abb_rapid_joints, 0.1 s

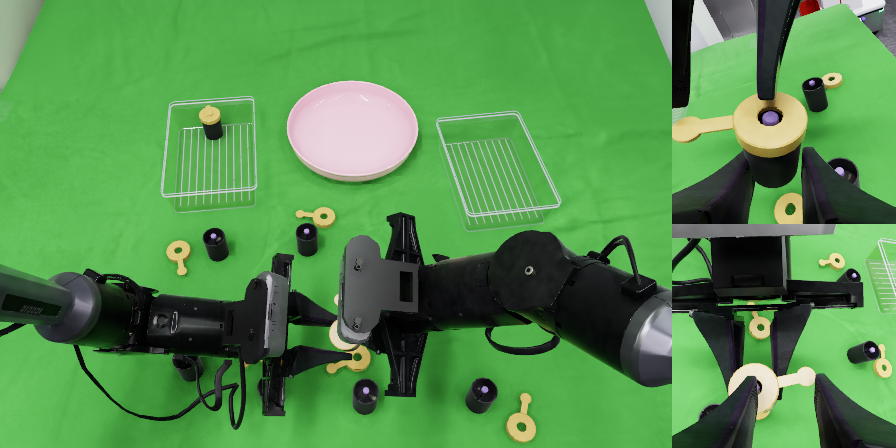R joints 35 90 -52 50 29 -103, 273 -23 165, 24 63 -74, 95 2 32, 34. L joints -24 114 -41 66 -59 -3, 268 -16 110, 13 -93 -34, -95 -2 -31, 27. Camera 9 -25 688, 57 4 -82, 6 -100 0
T_ROB_R: MoveAbsJ [34.5,89.6,-52.0,50.1,28.9,-102.9], vmax, fine, tool0;
T_ROB_R: g_MoveTo 33.8;
T_ROB_L: MoveAbsJ [-23.8,113.7,-40.9,66.4,-59.2,-3.3], vmax, fine, tool0;
T_ROB_L: g_MoveTo 26.6;

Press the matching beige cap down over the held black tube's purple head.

T_ROB_R: MoveAbsJ [36.3,85.6,-55.5,29.4,34.2,-104.7], vmax, fine, tool0;
T_ROB_R: g_MoveTo 10.1;
T_ROB_L: MoveAbsJ [-22.3,114.4,-46.7,79.0,-57.9,8.0], vmax, fine, tool0;
T_ROB_L: g_MoveTo 13.2;
